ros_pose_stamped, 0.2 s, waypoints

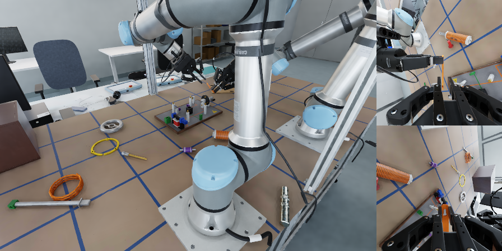R 358 8 239, 35 61 -71, 35 62 70, 17. L 421 34 278, -34 -62 -71, 35 61 -71, 20. Camera -235 641 579, 66 -52 -54, -63 -78 -1
right_pose: {position: {x: 0.3575, y: 0.0082, z: 0.2387}, orientation: {x: 0.237, y: 0.894, z: 0.368, w: 0.098}}
right_gripper: {position: 0.0175}
left_pose: {position: {x: 0.4213, y: 0.0343, z: 0.2775}, orientation: {x: -0.238, y: -0.893, z: 0.370, w: 0.094}}
left_gripper: {position: 0.0198}

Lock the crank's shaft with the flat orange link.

right_pose: {position: {x: 0.3577, y: 0.0082, z: 0.2386}, orientation: {x: 0.237, y: 0.894, z: 0.368, w: 0.099}}
right_gripper: {position: 0.0000}
left_pose: {position: {x: 0.4141, y: 0.0215, z: 0.2627}, orientation: {x: -0.237, y: -0.893, z: 0.370, w: 0.097}}
left_gripper: {position: 0.0206}
